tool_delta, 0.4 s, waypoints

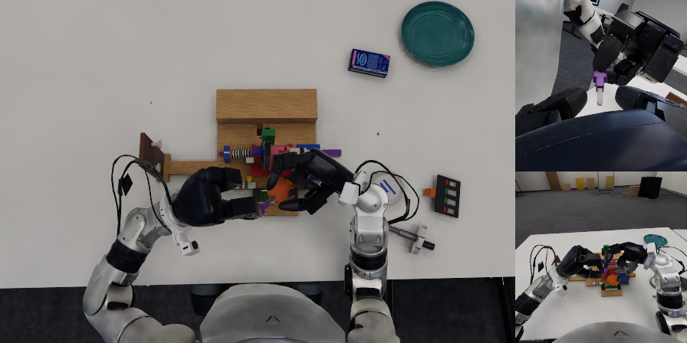R 32 615 97, -83 15 -53, -55 -31 77, 27, tips -20 63 119, -20 106 119, -53 46 56. L -3 612 72, 88 47 -2, 47 -88 -2, 11, tips 5 74 121, 11 102 120, 51 52 62. Camera 832, 0 98 22, 100 0 0

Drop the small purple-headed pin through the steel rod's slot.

R498499523501500500497t500499500i500500500 L500500500500500500489i500500500
